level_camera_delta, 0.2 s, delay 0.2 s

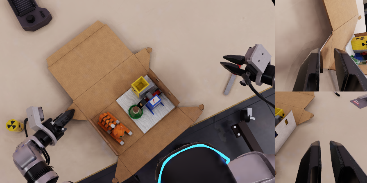R 236 767 254, -79 43 45, 50 1 87, 15. L -201 887 133, 53 47 70, 60 -79 8, 20. Camera 918, 0 98 22, 100 0 0

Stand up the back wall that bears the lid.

R500500500500500500501 L509498508501500500496
